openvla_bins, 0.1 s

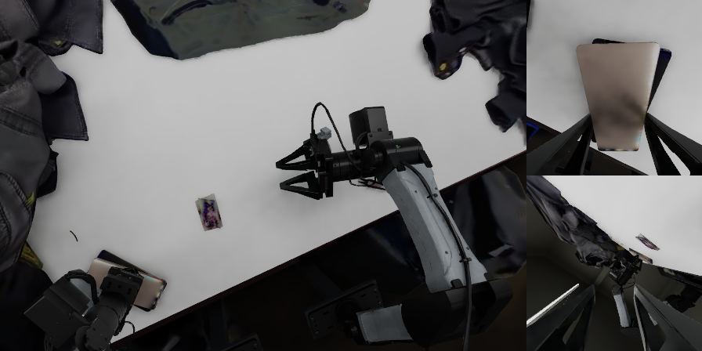R 43 -2 586, -99 14 8, 16 74 66, 54. L -301 242 643, -18 -5 98, 39 -92 3, 70. Camera 701, 19 6 -98

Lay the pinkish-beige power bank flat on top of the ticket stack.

128 128 128 128 128 128 142 132 128 118 127 128 130 159
